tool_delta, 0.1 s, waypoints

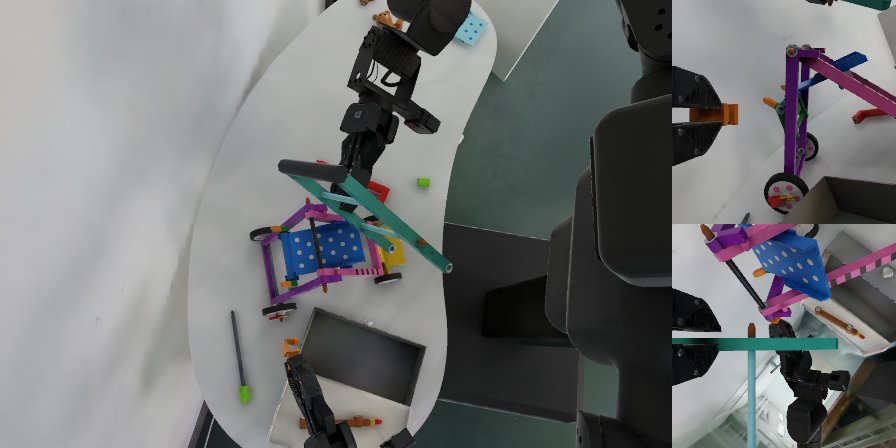R 14 656 191, -32 21 -92, 55 -76 -36, 12. L -66 759 -51, -43 23 87, -29 88 -38, 14. Camera 963, 0 97 24, 100 0 0

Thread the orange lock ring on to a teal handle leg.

R500500500500500500488 L487490505510491523486
